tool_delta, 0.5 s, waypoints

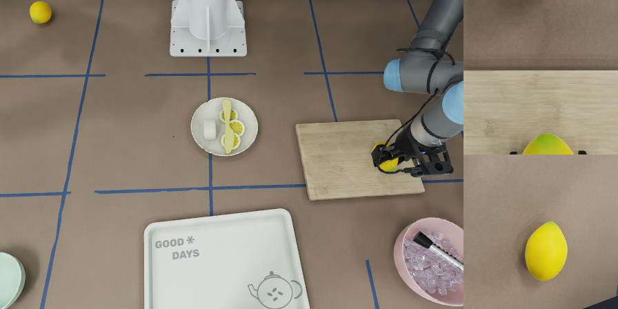R -581 671 903, -46 86 19, -89 -46 -7, 87. L 470 748 325, 0 100 0, -100 0 -9, 58. Camera 801, 4 91 41, 100 -5 0

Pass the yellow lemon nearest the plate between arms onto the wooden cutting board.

R502501507503502502501 L500500503500500500530
